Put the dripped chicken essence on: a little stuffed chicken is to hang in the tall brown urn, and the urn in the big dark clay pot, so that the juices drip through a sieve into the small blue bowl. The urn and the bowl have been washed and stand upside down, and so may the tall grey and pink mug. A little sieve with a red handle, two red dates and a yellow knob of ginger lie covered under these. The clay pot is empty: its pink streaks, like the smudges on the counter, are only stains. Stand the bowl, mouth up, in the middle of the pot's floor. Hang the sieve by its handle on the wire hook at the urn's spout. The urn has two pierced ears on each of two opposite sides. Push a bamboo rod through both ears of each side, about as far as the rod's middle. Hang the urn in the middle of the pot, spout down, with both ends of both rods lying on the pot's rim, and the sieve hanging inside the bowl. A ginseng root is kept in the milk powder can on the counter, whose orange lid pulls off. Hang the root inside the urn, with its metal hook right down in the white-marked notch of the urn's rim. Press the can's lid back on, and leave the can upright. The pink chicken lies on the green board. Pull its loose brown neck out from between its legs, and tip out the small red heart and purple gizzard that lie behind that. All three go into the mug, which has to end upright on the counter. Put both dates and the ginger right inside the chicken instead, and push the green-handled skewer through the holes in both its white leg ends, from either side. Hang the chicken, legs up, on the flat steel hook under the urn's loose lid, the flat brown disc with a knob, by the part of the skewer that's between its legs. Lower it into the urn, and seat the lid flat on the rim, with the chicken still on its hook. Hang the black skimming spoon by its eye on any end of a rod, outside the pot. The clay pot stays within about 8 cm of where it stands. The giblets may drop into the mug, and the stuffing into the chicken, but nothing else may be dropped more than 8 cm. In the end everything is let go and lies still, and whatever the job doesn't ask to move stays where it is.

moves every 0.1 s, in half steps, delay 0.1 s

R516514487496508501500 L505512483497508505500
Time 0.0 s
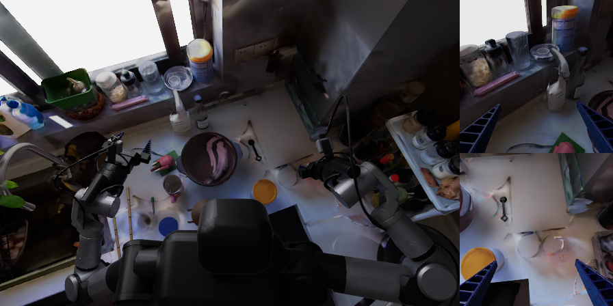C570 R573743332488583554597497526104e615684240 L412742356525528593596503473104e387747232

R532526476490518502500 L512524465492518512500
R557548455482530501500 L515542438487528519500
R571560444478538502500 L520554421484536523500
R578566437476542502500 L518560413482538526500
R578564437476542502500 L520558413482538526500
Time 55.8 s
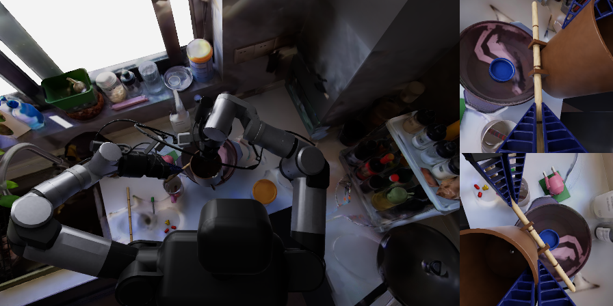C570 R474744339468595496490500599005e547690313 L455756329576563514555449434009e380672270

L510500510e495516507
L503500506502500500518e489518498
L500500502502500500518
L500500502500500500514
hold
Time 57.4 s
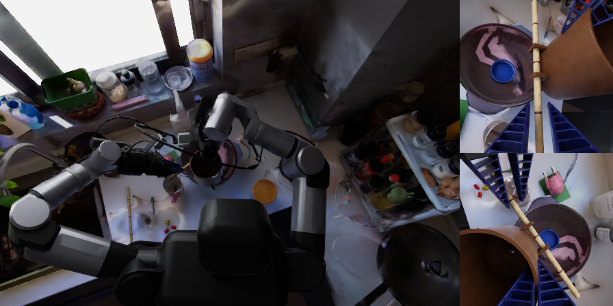C570 R473744339468595496490500599005e547690313 L453754329576564515555450433026e378676267

L427480457503482507500
L425490449506476511500
L429502438508472511500
L427516434508470513500e511564351
L430530430505470515505e532540358
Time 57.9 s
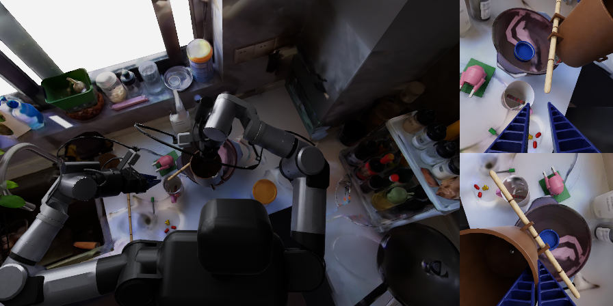C570 R473744339468595496490500599005e547690313 L432753316564570532572458445026e370695234

L430538428503468518505
L434544429505468515505
L434548431505466515500
L439556434505466515500
L441560436505468515500
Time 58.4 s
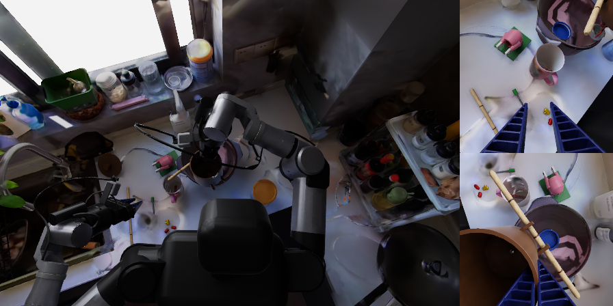C570 R473744339468595496490500599005e547690313 L413764299540576551591473468032e385703200

L447568437505468513500
L451574442505468513500
L458582449505466513500
L463588454505466513500e599552461
L477594466505466513500e601572475
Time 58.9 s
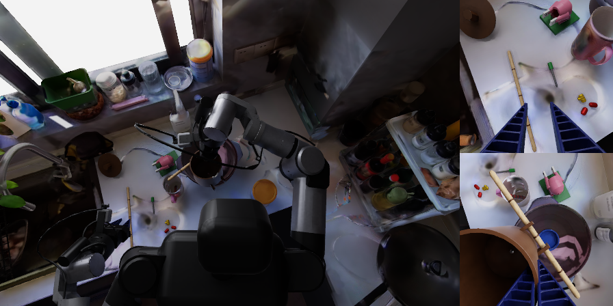C570 R473744339468595496490500599005e547690313 L397783284511577563599490496032e409710182

L481600477507466513500
L496578489507476507500
L499558494505482503500
L500528498502490502500e515514503
L504508501e494496499
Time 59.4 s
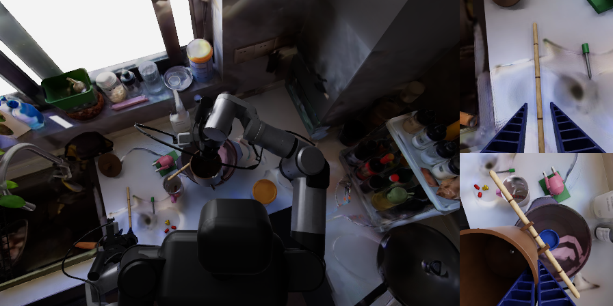C570 R473744339468595496490500599005e547690313 L393802279489575566598499518032e429725180

hold
hold
hold
L501520504
L499538504
L500544502
